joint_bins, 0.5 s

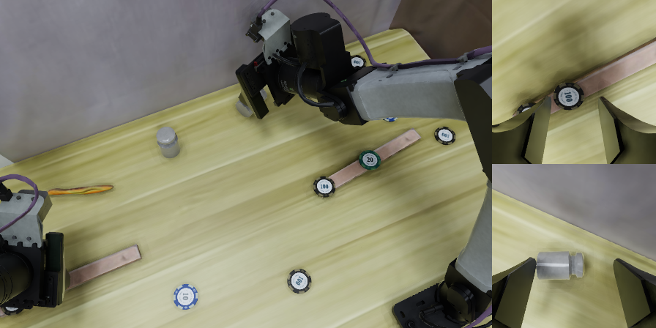R joints 11 109 58 20 -11 -7, 482 -136 65, 79 35 -51, 41 -91 1, 87. L joints 18 86 48 -32 21 43, 290 313 51, 42 -24 -88, -49 -87 1, 53. Camera 56 80 702, 40 -18 -90, -41 -91 0

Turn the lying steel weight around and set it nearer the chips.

128 128 128 128 129 130 255 128 128 128 128 128 128 152
